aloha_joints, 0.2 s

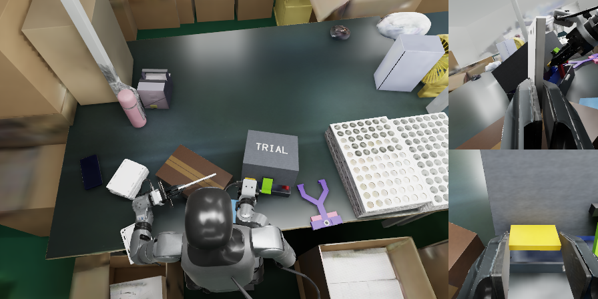R joints -2 -20 30 -52 45 42 -73, 252 -124 125, 89 -20 -42, -21 -98 1, 40. L joints -9 44 -9 18 -55 -44 -80, 231 130 166, 24 -94 25, -88 -32 -34, 6. Camera -131 -30 1120, 47 0 -88, -5 -100 -2
[-0.157, 0.776, -0.148, 0.309, -0.956, -0.768, -1.393, 0.07, -0.029, -0.350, 0.521, -0.909, 0.779, 0.738, -1.278, 0.50]

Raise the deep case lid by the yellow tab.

[-0.157, 0.776, -0.148, 0.309, -0.956, -0.768, -1.393, 0.00, -0.099, -0.380, 0.513, -0.943, 0.686, 0.702, -1.241, 0.37]
